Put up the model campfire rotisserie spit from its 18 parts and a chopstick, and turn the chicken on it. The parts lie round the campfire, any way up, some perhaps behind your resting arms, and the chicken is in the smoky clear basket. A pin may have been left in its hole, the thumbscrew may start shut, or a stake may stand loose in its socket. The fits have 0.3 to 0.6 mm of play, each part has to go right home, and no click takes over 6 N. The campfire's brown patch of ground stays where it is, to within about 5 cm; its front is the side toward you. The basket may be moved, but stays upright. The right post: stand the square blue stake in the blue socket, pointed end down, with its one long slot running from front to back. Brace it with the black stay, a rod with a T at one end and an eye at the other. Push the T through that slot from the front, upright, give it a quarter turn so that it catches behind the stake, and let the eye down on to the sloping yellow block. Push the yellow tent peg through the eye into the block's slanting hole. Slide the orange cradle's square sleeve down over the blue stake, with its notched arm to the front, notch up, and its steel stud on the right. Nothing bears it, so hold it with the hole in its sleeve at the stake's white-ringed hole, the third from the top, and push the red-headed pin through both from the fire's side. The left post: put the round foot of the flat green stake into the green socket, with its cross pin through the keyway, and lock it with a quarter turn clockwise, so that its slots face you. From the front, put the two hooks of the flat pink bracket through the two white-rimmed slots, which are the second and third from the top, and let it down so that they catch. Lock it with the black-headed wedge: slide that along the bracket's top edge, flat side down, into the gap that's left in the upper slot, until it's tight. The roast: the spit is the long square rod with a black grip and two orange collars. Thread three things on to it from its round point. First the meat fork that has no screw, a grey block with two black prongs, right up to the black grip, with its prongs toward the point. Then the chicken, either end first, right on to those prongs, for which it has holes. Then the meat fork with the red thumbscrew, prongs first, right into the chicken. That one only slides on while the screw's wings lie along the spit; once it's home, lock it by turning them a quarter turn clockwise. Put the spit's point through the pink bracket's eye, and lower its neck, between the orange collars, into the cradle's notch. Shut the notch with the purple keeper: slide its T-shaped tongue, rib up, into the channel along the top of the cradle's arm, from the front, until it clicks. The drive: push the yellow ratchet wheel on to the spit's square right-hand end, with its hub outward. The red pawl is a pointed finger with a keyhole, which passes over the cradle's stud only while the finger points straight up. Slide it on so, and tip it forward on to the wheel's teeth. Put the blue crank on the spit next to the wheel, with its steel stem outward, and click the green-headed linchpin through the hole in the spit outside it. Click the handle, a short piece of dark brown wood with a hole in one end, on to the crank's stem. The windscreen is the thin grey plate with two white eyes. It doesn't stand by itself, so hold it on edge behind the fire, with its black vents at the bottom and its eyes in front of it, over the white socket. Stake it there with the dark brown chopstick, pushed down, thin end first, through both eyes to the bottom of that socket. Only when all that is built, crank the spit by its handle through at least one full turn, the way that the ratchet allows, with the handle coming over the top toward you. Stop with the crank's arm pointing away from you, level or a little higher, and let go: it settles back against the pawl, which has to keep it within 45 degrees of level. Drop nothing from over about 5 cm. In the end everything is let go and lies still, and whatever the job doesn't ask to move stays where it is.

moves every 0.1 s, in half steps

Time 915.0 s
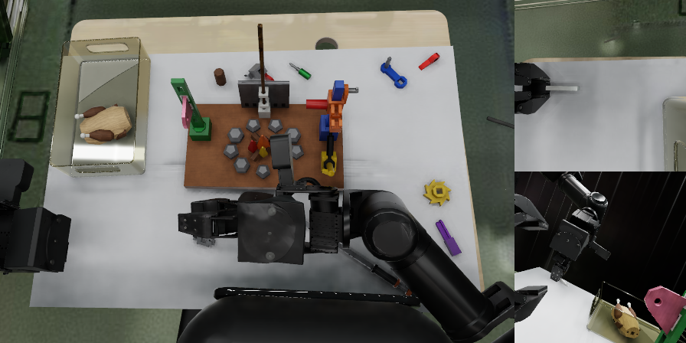C573 R459670284400506505507589545068e579673230 L393704272500600498600500499012e369609214

R525482507512498499460 L503482499
R553462514523496498460 L506464501
R581442524540494494460 L525448512506506496490
R593434528553492491478 L543440516510510493490
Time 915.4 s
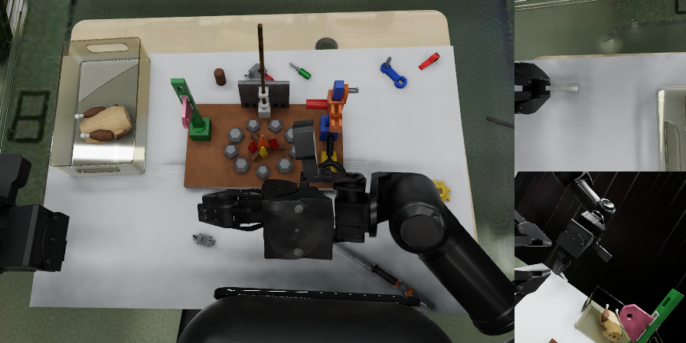C573 R471662286400507502507578562024e588669233 L397696272502600499600498496012e369609213

R599426533564492490489 L573438523515520487490
R600424531570492491500 L597440529517528482490
R600424531570492491500 L614440531522538477490
R601426529569490490500 L618440530527542475490
